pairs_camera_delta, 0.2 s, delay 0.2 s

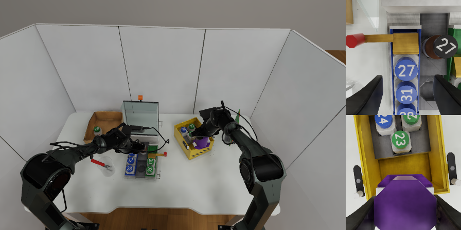R 149 98 897, -14 41 90, 94 -22 25, 57. L -207 168 893, 0 37 93, 100 6 -3, 55. Camera 923, 2 -65 -76

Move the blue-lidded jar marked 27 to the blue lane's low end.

R: position x=-7 y=-20 z=+7 rotation rx=+2.6 ry=-4.0 rz=-3.9 grip=-41 | L: grip=+1
